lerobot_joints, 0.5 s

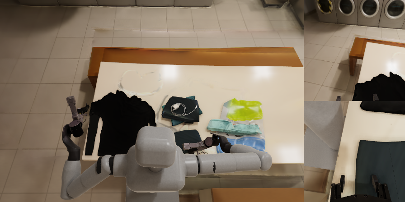R joints 30 84 -86 -109 13 -9 34, 165 -241 32, -7 57 -82, 99 13 1, 59. L joints 31 46 -38 -122 -70 47 24, 422 491 291, 82 21 -52, 25 -97 0, 71. Camera -139 27 1406, 47 -2 -88, -1 -100 1
{"right_j1.pos": 29.5, "right_j2.pos": 83.9, "right_j3.pos": -85.8, "right_j4.pos": -109.1, "right_j5.pos": 13.0, "right_j6.pos": -8.9, "right_j7.pos": 33.6, "right_grip.pos": 83, "left_j1.pos": 30.8, "left_j2.pos": 45.9, "left_j3.pos": -38.2, "left_j4.pos": -122.1, "left_j5.pos": -70.5, "left_j6.pos": 47.4, "left_j7.pos": 23.8, "left_grip.pos": 100}

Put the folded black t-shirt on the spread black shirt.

{"right_j1.pos": 29.0, "right_j2.pos": 83.1, "right_j3.pos": -86.2, "right_j4.pos": -107.9, "right_j5.pos": 12.5, "right_j6.pos": -9.8, "right_j7.pos": 32.7, "right_grip.pos": 25, "left_j1.pos": 30.8, "left_j2.pos": 45.9, "left_j3.pos": -38.2, "left_j4.pos": -122.1, "left_j5.pos": -70.5, "left_j6.pos": 47.4, "left_j7.pos": 23.8, "left_grip.pos": 100}
